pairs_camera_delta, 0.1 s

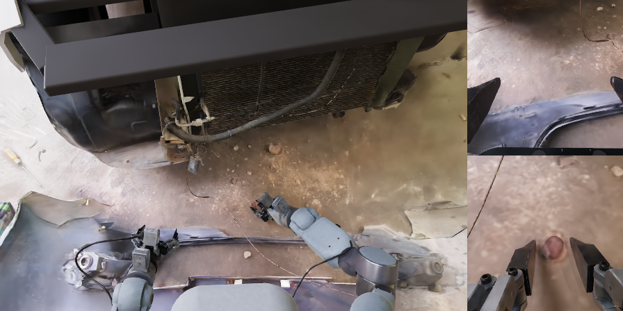R 82 193 1548, -51 -9 85, 65 -69 31, 36. L -235 232 1281, 7 -45 89, 99 12 -2, 101. Camera 1472, 0 -47 -88

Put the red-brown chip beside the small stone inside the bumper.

R: position x=+2 y=+2 z=+4 rotation rx=+0.0 ry=+0.0 rz=-0.1 grip=+1
